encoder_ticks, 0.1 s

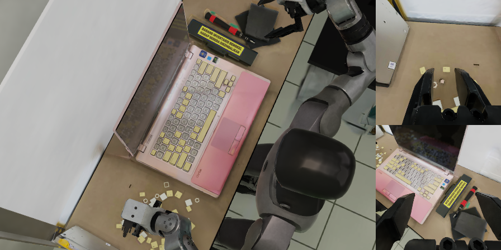R joints 37 -70 -79 -3 37 51 86, 172 -341 230, 69 41 -60, 49 -87 -4, 81. L joints -24 55 -15 -23 -91 47 54, 321 179 51, 74 -1 -67, -1 -100 0, 26. Camera 139 246 1389, 9 -24 -97, -93 -36 0
2470,1255,1147,2016,2473,2627,3021,81,1775,2668,1879,1782,1014,2579,2659,26

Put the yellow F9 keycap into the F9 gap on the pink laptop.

2470,1255,1147,2016,2473,2627,3021,81,1703,2637,1834,1876,984,2618,2671,20
